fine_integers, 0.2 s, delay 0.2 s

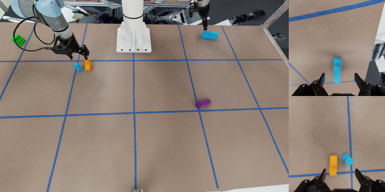R 262 -340 93, 0 -2 -100, -7 -100 2, 87. L -54 564 89, 10 49 -87, -98 19 -1, 88. Camera 805 4 703, -41 7 -91, 6 100 5
26248,-34020,9345,31201,-1133,58,8742,-5448,56388,8852,-17193,20796,4549,8760

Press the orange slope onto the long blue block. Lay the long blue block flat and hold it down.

24547,-32322,9418,31371,-1368,-28,8743,-5461,56385,8843,-17193,20796,4549,8760
